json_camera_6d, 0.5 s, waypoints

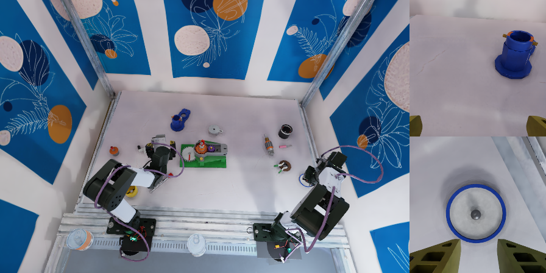R 493 198 989, 15 27 95, 85 46 -26, 27. L -212 36 1044, -13 -60 79, 99 -9 9, 81. Camera 991, 3 -55 -84
{"right": {"position": [0.493, 0.198, 0.989], "rotation": [0.512, -0.844, 0.159, 0.847, 0.464, -0.261], "gripper": 0.027}, "left": {"position": [-0.212, 0.036, 1.044], "rotation": [-0.011, -0.797, -0.604, 0.992, -0.086, 0.095], "gripper": 0.081}}

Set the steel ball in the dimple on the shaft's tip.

{"right": {"position": [0.497, 0.209, 1.023], "rotation": [0.508, -0.846, 0.162, 0.849, 0.461, -0.258], "gripper": 0.026}, "left": {"position": [-0.212, 0.036, 1.044], "rotation": [-0.011, -0.796, -0.605, 0.992, -0.086, 0.094], "gripper": 0.081}}
